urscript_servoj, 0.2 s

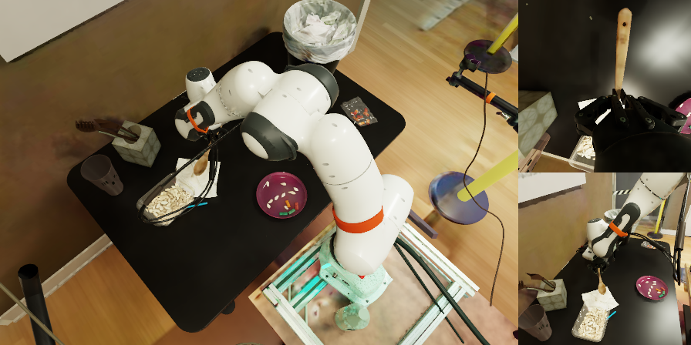R joints 16 38 -11 -108 14 144 -128, 622 56 83, -1 1 -100, -84 -55 0, 14. Camera -17 362 1152, 35 -30 -89, -64 -77 0
servoj([0.2719, 0.6591, -0.1913, -1.8904, 0.2360, 2.5183, -2.2362])
rq_move(214)

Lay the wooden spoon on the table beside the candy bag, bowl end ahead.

servoj([0.2865, 0.6149, -0.2042, -1.9383, 0.2263, 2.5221, -2.2221])
rq_move(255)
